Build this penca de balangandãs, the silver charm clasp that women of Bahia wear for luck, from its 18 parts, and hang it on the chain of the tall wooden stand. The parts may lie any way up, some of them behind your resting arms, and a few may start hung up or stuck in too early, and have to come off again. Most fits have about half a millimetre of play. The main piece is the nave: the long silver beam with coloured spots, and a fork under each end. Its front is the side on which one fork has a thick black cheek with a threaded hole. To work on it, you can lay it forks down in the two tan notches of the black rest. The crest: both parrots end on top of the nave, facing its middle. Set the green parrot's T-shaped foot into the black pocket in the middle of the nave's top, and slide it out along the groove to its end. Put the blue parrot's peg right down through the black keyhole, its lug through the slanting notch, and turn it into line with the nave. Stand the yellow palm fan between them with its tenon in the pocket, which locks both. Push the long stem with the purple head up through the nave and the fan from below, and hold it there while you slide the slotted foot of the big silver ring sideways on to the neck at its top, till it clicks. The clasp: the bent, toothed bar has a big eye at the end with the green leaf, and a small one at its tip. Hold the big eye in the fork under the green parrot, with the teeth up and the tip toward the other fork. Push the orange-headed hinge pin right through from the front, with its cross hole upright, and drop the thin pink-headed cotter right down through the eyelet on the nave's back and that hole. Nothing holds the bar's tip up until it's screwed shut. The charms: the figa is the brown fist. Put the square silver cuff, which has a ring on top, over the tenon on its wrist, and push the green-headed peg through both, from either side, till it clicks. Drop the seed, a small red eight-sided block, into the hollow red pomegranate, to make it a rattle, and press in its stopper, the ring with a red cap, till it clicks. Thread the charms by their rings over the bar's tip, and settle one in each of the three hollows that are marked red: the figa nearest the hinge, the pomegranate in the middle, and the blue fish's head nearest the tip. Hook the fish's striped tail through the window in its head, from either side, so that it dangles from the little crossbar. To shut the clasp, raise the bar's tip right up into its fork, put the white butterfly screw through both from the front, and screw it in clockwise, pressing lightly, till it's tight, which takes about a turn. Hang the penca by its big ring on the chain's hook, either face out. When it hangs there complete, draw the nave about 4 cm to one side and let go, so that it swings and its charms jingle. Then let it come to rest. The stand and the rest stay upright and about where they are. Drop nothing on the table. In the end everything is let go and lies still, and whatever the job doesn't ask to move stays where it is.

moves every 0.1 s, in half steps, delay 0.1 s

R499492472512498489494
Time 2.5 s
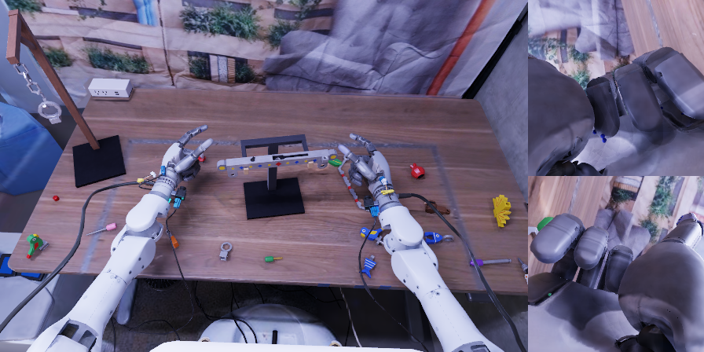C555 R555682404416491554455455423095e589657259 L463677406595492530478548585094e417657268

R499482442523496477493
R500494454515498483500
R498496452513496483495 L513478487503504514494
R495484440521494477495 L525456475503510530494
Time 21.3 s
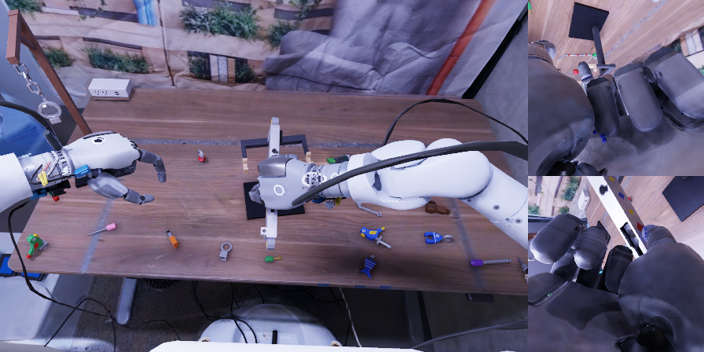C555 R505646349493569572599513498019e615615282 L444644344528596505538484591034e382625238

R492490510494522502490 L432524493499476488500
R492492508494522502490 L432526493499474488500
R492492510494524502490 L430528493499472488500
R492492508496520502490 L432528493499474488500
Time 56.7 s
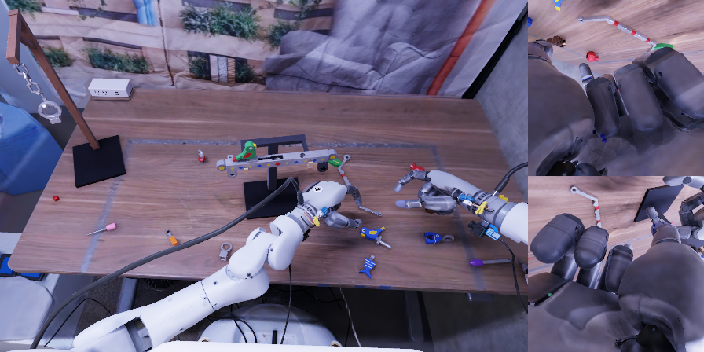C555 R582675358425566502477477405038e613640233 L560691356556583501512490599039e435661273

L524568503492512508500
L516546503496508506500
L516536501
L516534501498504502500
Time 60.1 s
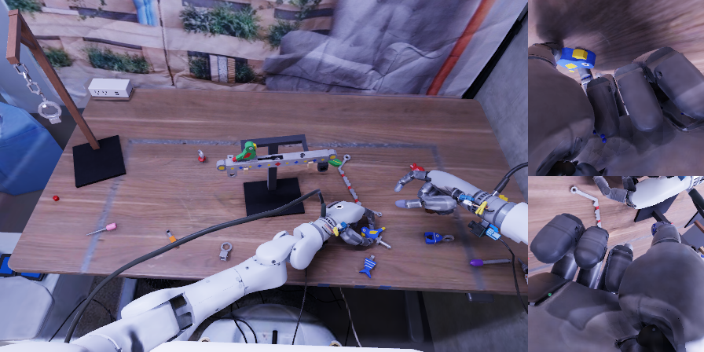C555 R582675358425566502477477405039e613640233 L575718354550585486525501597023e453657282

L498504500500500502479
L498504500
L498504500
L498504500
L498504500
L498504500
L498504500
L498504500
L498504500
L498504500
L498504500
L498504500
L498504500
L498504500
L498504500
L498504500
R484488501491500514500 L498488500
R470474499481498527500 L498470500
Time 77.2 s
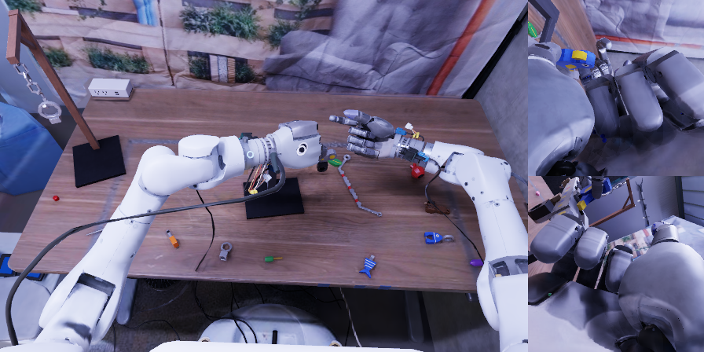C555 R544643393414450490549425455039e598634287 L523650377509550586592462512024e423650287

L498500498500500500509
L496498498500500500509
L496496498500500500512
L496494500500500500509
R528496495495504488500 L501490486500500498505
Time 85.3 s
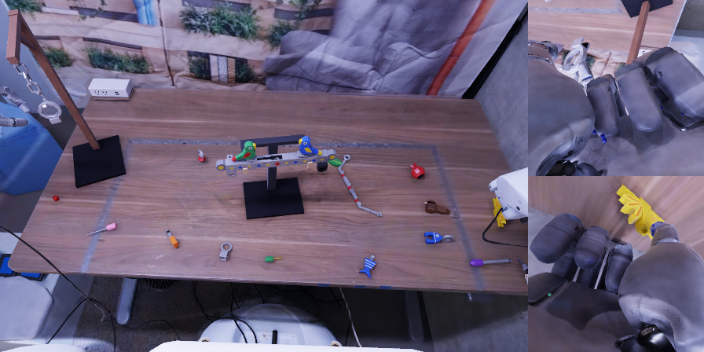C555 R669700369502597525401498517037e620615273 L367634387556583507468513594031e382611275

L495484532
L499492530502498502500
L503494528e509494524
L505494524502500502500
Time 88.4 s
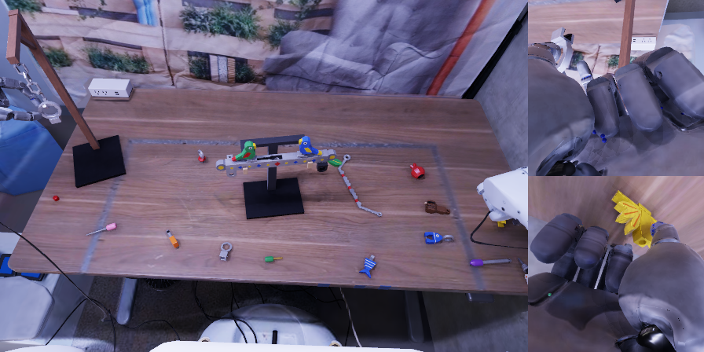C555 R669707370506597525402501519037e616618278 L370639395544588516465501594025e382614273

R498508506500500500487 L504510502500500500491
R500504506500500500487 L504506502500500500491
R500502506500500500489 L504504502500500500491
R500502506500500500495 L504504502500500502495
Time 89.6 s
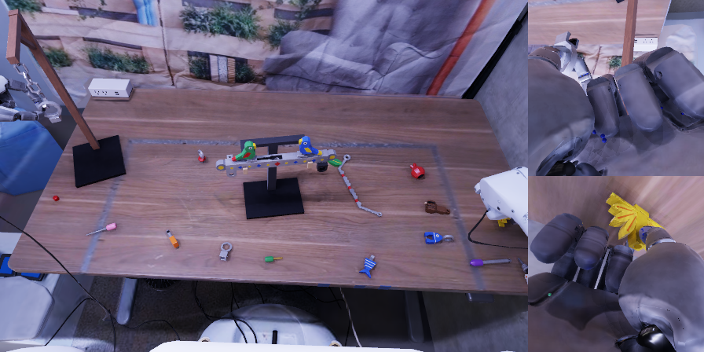C555 R670708372506597525402501519013e614619280 L371641396544589516465501594006e383616273

hold
hold
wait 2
L500496498498496498496
L500490496494494496496
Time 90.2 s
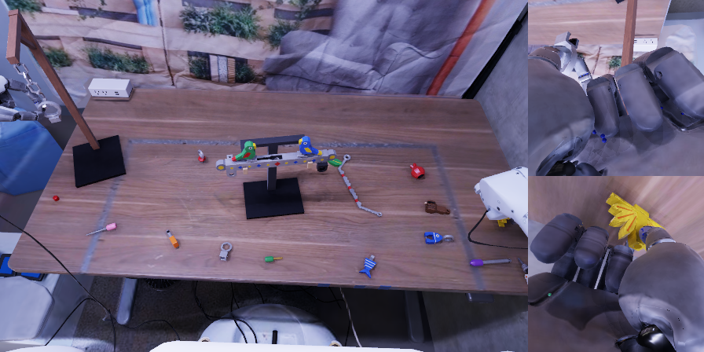C555 R670708372506597525402501519013e614619280 L371641396544589515464501593006e383615273

L504484494494494496496
L506480496494494496496
L506482496
L504486496
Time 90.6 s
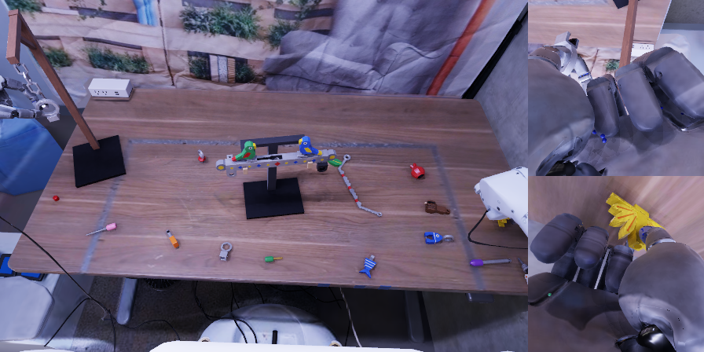C555 R670708372506597525402501519013e614619280 L371639395546588513460507591006e382615270

L504486496
L504484496
L504488498
L502492500
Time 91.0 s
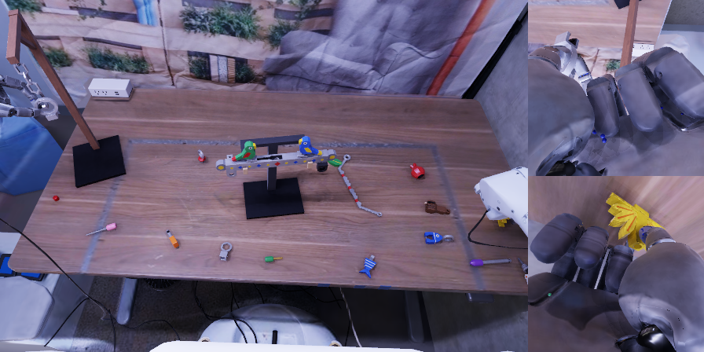C555 R670708372506597525402501519013e614619280 L372637394546588513460508591006e381614269

L502496500
L502496500
L502496500
L502494500
L502496500
hold
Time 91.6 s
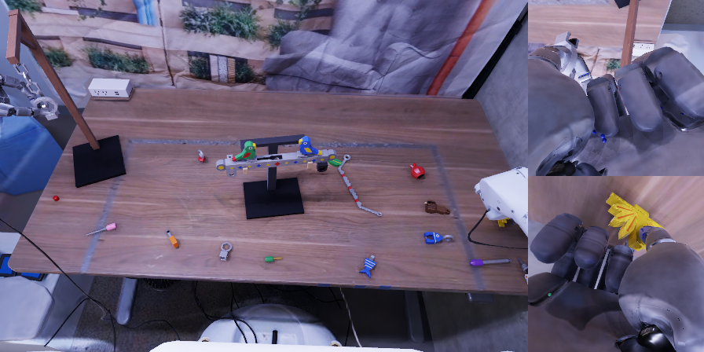C555 R670708372506597525402501519013e614619280 L372636394546588513460507591006e381614269

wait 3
L504500490
L509500478
L505502482
L503506482
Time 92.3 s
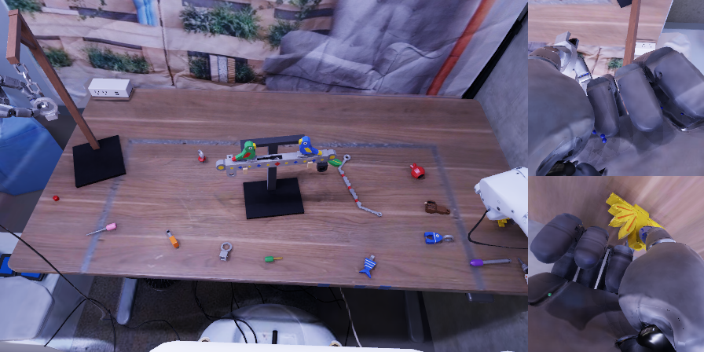C555 R670708372506597525402501519013e614619280 L373636392546588513460507592006e380615266

L505504482
L505504482
L504504490e504516490
L504504490e504516492
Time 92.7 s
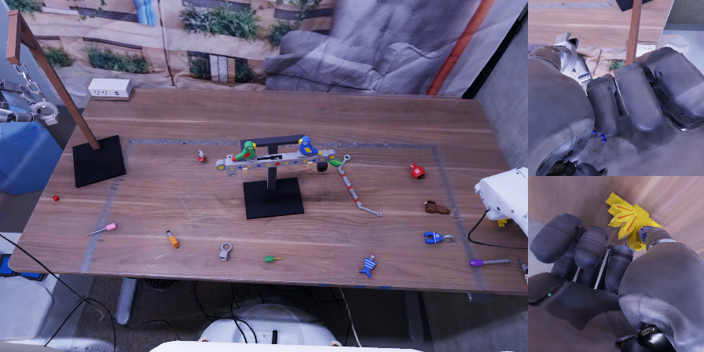C555 R670708372506597525402501519013e614619280 L374636389545588513460507592006e380615262

L506500490
L505500486
L503506484
L502506490
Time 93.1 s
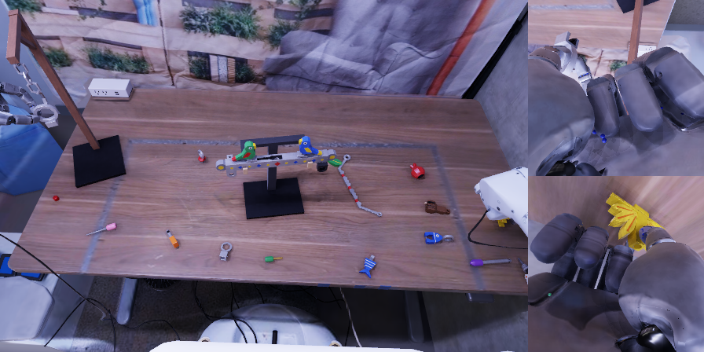C555 R670708372506597525402501519013e614619280 L375636387546588513460507592006e380617260

L500504496
hold
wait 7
R500484500 L505500486
R500468500 L513500473
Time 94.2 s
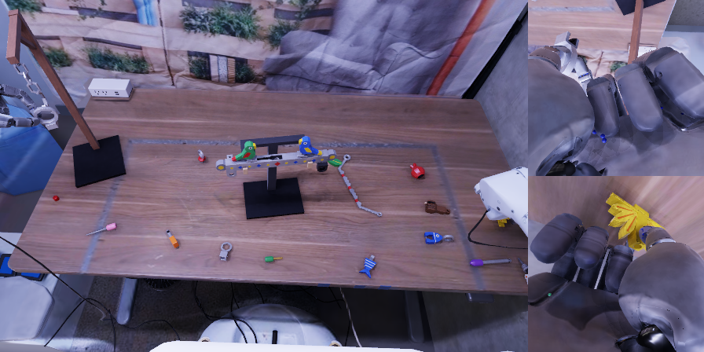C555 R670708372506597525402501519013e615619279 L375636386546588513460507591006e380618258

R496440502 L539500470502502500496
R494416506504496500490 L561498473504504498496
R497426512506496500490 L553498482504504498496
R478444505508490500490 L553498486504504498496
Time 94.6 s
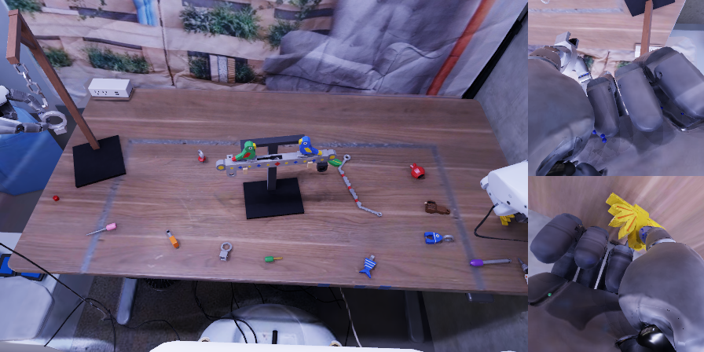C555 R668700370504597524402500518013e618615276 L383635381547587514462506592006e381622252

R450458496508482504490 L564496489506506498497
R439460489508478506490 L577494486506508498497
R466470494506486502490 L548498492
R464472494506484500490 L548496492504504498497
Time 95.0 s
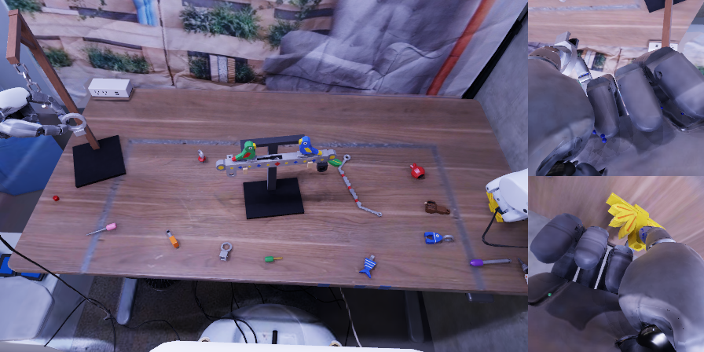C555 R658694368497596527400495507013e624609267 L395634379548586515465503594006e382625248

R450470490506480502490 L558494491504504498497
R437466487508476504490 L576494489504508498497
R462472494506484502490 L550496492
R462474492504484502490 L550498492502504498497
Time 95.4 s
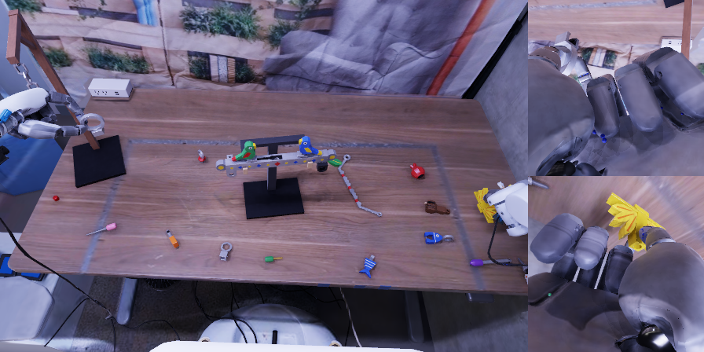C555 R648691366491595530400492494013e627603259 L406633377550585516468501595006e383628245

R448468492506480504490 L562498491500504498497
R436464491508476504490 L578496488500508498497
R456472492506484502490 L552498492
R447470488506480502490e500508450 L552498492500504498497
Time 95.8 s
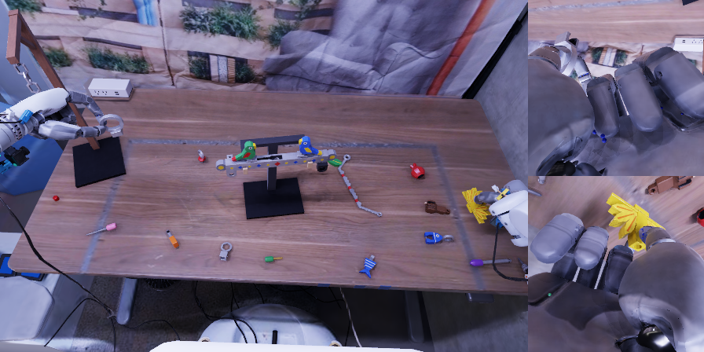C555 R639688364484594530402489483013e628601252 L417632376551585515471501596006e384629244

R437466489506476504490 L564496491500504498497
R429466487506476504490 L579494486500508500497
R454472494506482502490 L552498492
R454474496506484502490e498534462 L552496492500506500497
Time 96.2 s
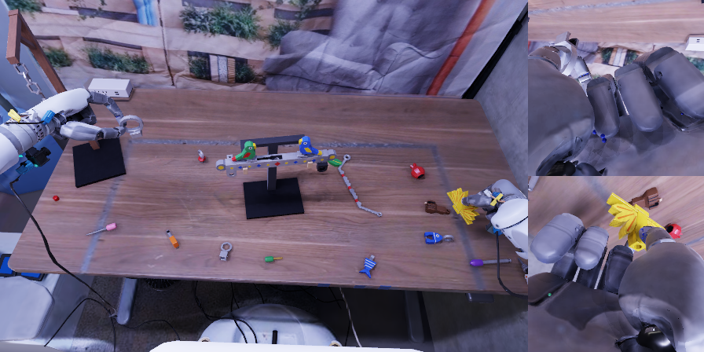C555 R627683361477593530406487468013e628602244 L428631374552584513474501596006e384629244

R446472496506480502490e496542460 L564494493
R426464499508476506490 L580490488498508500497
R456470502506484502490 L556494491498506500497
R458472502506484500490 L552492494500506502497
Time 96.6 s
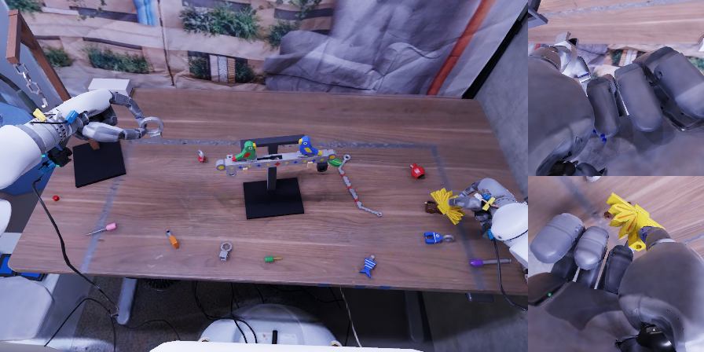C555 R616680359471591528412485456013e627607237 L439630372553584511477502597006e384629246

R446468502506480500490e497520478 L564492493498504502497
R430464501506476502490e495522476 L580490488498506502497
R454472504506484504490 L556492491500506500497
R456470506506484502490 L554492492498506502497
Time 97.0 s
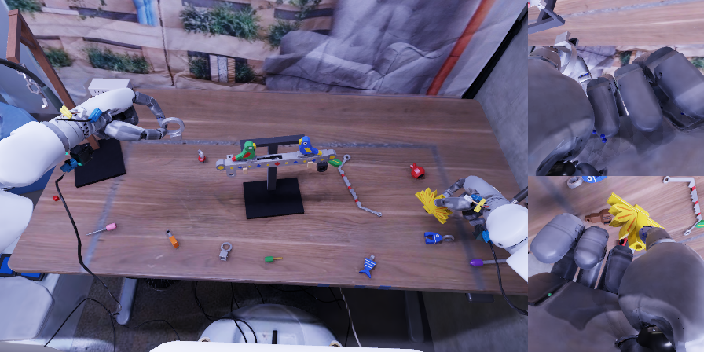C555 R605676357466591525419485444013e627609233 L451629371552585509479503598006e383627250

R448468504506480500490 L562492493496504502497
R430464505506474500490 L580488488498506504497
R456472506506484498490e498516496 L554492492498506504497
R456472506506484498490e496520498 L554492492498506504497
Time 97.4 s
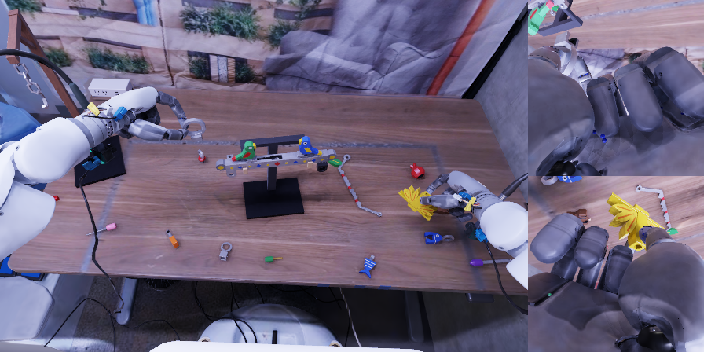C555 R594673357462590521427485433013e627609232 L462628369551586505481505598006e382624256

R440468507506480500490 L562492493498504504497
R428462507508476500490 L578488488498506506497
R456470508506484498490 L552490492498504506497e500472548
R456472508506484498490 L524490497
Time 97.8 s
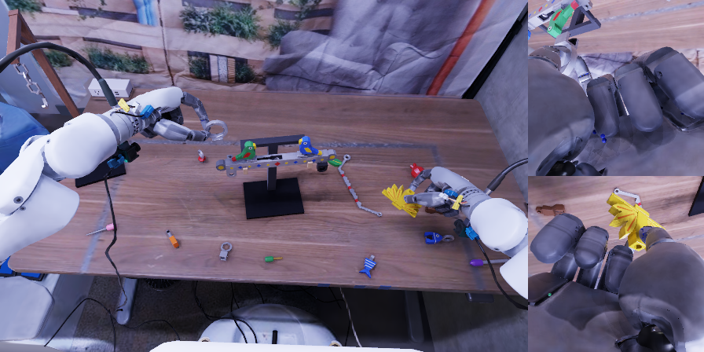C555 R583669356459589518437486424013e627610232 L473627367549587502483507598006e381619264

R444468509506480496490e499510516 L506494502
R428464509508476496490e499512522
R450470510506484500490
R452470510506484498490
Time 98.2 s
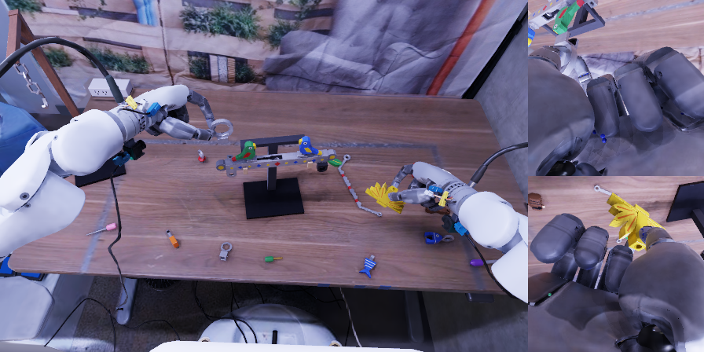C555 R572666356458590513447488416013e627610235 L475626367548588502484507598006e381618267

R445468513506480496490
R428464511508476496490e502498536
R454470512508484496490e497518524 Le504512500
R451470512506486498490 Le504514500
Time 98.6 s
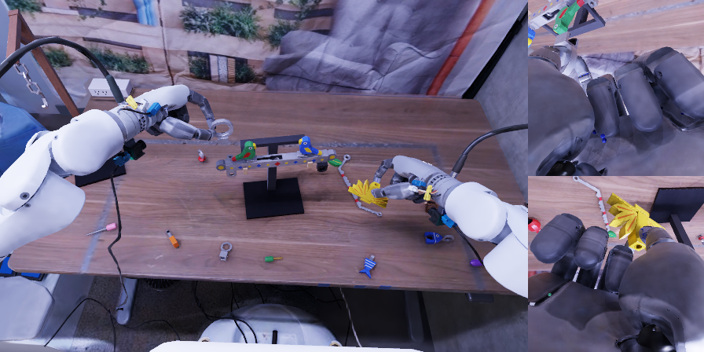C555 R561662356458590509458490410013e627608240 L475626367548588502484507598006e381618267

R439468513506482496490
R429462515508476494490e500492552
R453468514508484494490e496518534
R449468514508486496490
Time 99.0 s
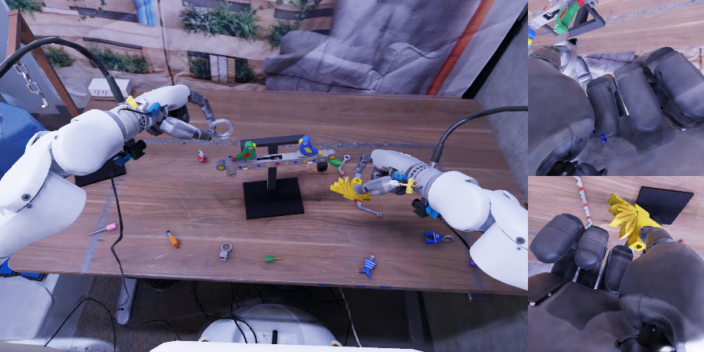C555 R550659357460591505470492405013e627608248 L475626367548588502484507598006e382619267

R437466515508482496490
R427462517510478494490
R449468516508486496490e486534543
R447468514508486496490e480538547
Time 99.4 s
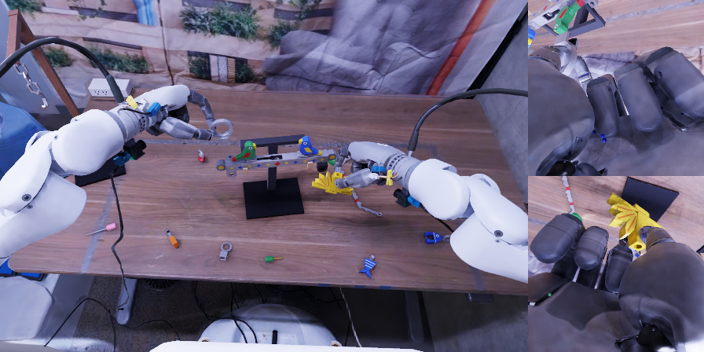C555 R539655358463593503481495402013e625611257 L475626367548588502484507598006e382619267

R437468517508484496490
R425462517508480494490
R451470516508486496490
R453470518508488494490
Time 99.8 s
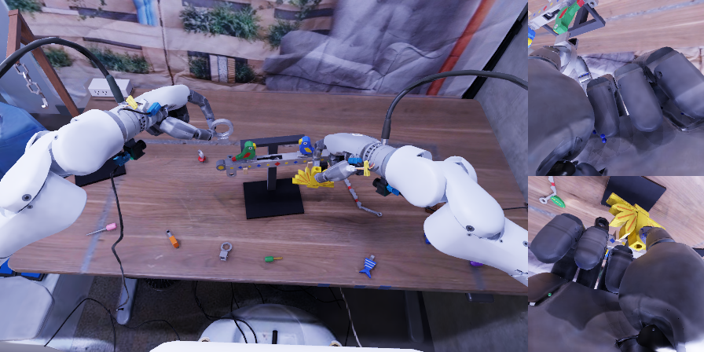C555 R527651360466594501492498400013e621617267 L475626367548588502484507598006e382619267

R447470520508486492490
R435466521510484494490
R451470520508488496490
R463478522506492496490
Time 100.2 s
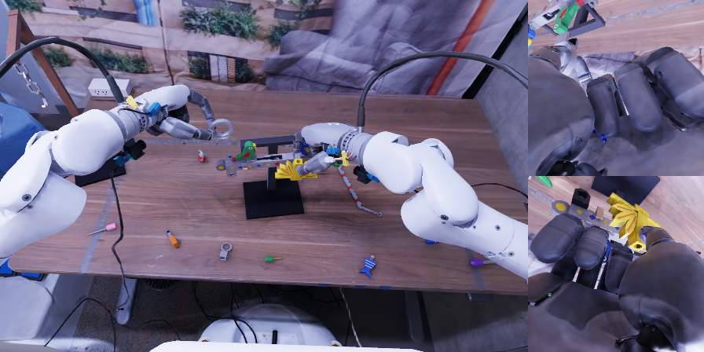C555 R517647362470595501501501400013e616618277 L475626367548588502484507598006e382619267

R473480527508494496490
R477482525506496498490
R483484523504496498490
R487484521506498498491
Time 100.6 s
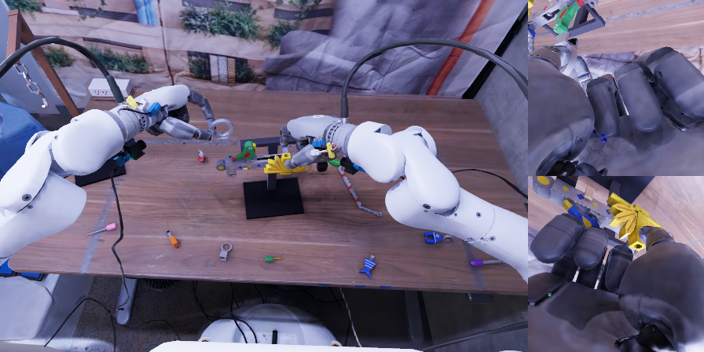C555 R511646365472596501506503400013e612618284 L475626367548588502484507598006e382619267

R489484521506498498491
R489486517
R491486518504498498491 Le504510498
R491486518506498498491 Le504510498
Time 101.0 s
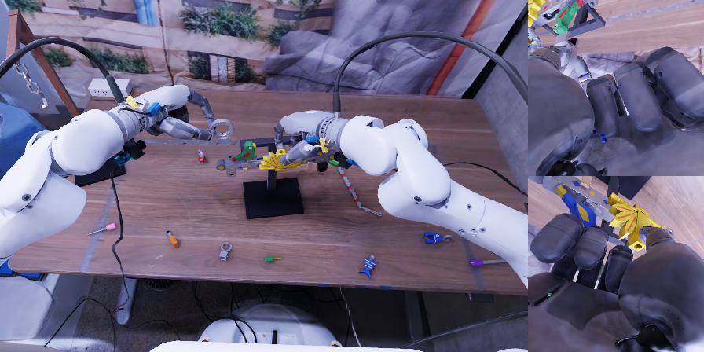C555 R509645367473596501507503400013e610618287 L475626367548588502484507598006e382619267

R493486516
R497488512
R500488510
R502488510
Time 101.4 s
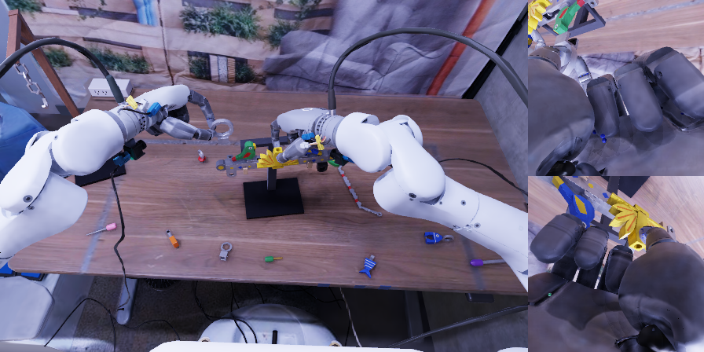C555 R507645368474597502508504400013e609618288 L475626367548588502484507598006e383620267

R502488510
R502492508
R502494504
R502496502
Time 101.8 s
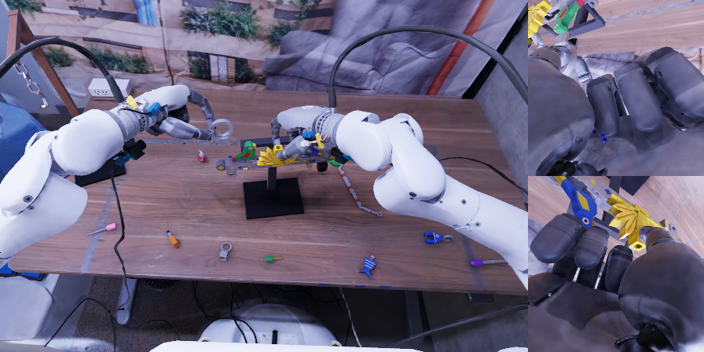C555 R508644369474597503508505400013e609618289 L475626367548588502484507598006e383620267

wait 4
R500500504
R500500506500500502491
R499502512
R499504514
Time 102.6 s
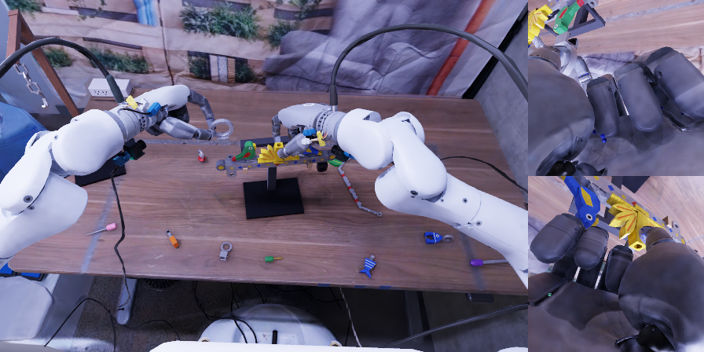C555 R508643370474596504508507401013e609617289 L475626367548588502484507598006e383620267

R497506514
R497504516
R497506514
R497506514
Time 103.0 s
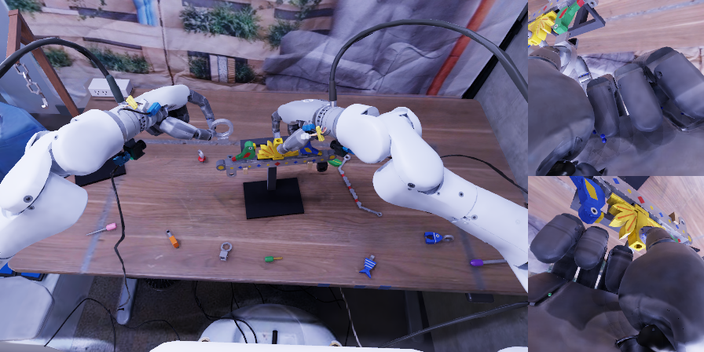C555 R508643373473596504508507401013e608618290 L475626367548588502484507598006e383620267

R496506508
R496506502
R498506498
R498508498
